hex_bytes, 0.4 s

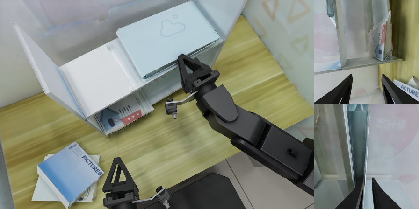R 62 442 269, -52 -3 85, 0 -100 -3, 13. L -91 522 24, -20 24 95, 5 97 -23, 47. Camera 704, 0 94 33, 100 0 0

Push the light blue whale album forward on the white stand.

7FC854827800800800DD19C467B8B6923A4582B867
